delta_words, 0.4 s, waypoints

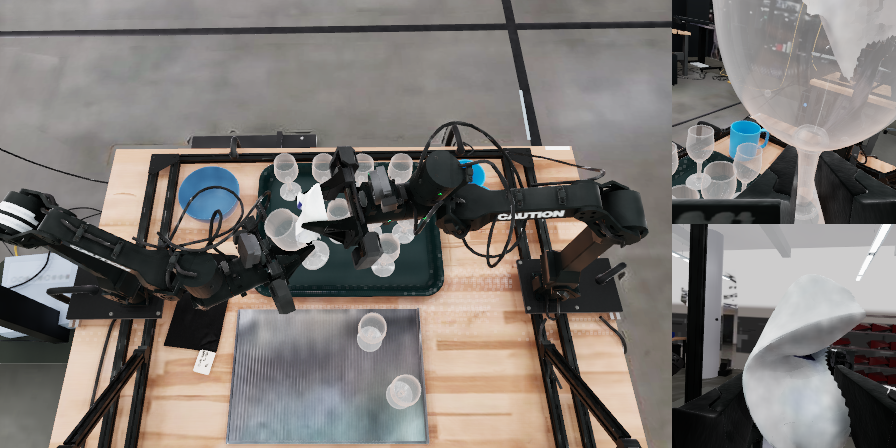R -51 586 291, -94 -26 -23, -22 -5 97, 39. L -60 735 298, 90 4 44, 44 -19 -88, 8. Camera 1047, -1 91 42, 100 1 0

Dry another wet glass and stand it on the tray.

R left 7 up 4 away 1 tipaway 0 close 4 L right 1 tipnear 1 ccw 3 tipright 2 close 8
